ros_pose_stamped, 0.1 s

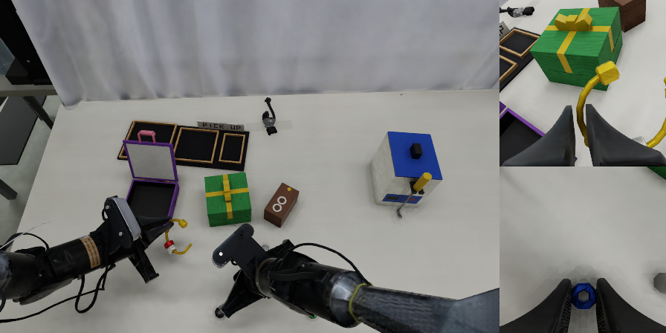R 251 32 23, 28 31 -91, 73 -68 0, 17. L 319 191 82, 61 -63 -48, -78 -58 -23, 4. Camera 75 18 655, 56 3 -83, 5 -100 0
right_pose: {position: {x: 0.2510, y: 0.0320, z: 0.0232}, orientation: {x: -0.897, y: -0.387, z: -0.196, w: 0.087}}
right_gripper: {position: 0.0170}
left_pose: {position: {x: 0.3188, y: 0.1905, z: 0.0820}, orientation: {x: 0.741, y: -0.438, z: 0.489, w: 0.137}}
left_gripper: {position: 0.0042}

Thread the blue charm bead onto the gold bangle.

right_pose: {position: {x: 0.2641, y: 0.0477, z: 0.0645}, orientation: {x: -0.935, y: -0.287, z: -0.150, w: 0.143}}
right_gripper: {position: 0.0026}
left_pose: {position: {x: 0.3189, y: 0.1906, z: 0.0820}, orientation: {x: 0.741, y: -0.438, z: 0.490, w: 0.137}}
left_gripper: {position: 0.0000}
